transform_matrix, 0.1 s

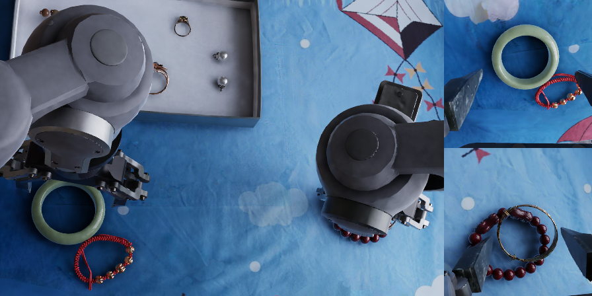R 394 -203 22, 12 -40 -91, -41 -85 32, 73. L 401 159 56, 0 0 -100, -18 -98 0, 88. Camera 154 189 863, 34 -23 -91, -7 -97 21
right matrix: 0.904 -0.411 0.118 0.394 -0.335 -0.853 -0.401 -0.203 0.265 0.323 -0.909 0.022; gripper: 0.073
left matrix: 0.983 -0.184 -0.003 0.401 -0.184 -0.983 0.003 0.159 -0.003 -0.003 -1.000 0.056; gripper: 0.088

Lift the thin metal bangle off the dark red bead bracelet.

right matrix: 0.903 -0.413 0.115 0.394 -0.338 -0.851 -0.402 -0.204 0.264 0.324 -0.908 0.022; gripper: 0.070
left matrix: 0.983 -0.185 -0.004 0.401 -0.185 -0.983 0.003 0.159 -0.004 -0.003 -1.000 0.056
